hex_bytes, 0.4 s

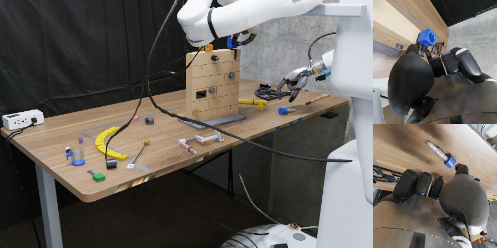R 438 426 1605, -12 99 -7, 54 1 -84, 48, tips -85 -135 225, -82 -192 226, -38 -138 130, -17 -140 127, 0 -149 119. L 205 181 1545, -43 64 64, 83 -1 56, 18, tips -52 157 217, -54 184 219, -22 149 125, -2 151 121, 15 158 110. Camera 496, 0 32 95, 100 0 0

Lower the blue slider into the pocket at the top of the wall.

8008008008008008007958008008008008008008008008008008008008008008007C77EC8388057F9805FFF800800800800800800800800800800800800800800800
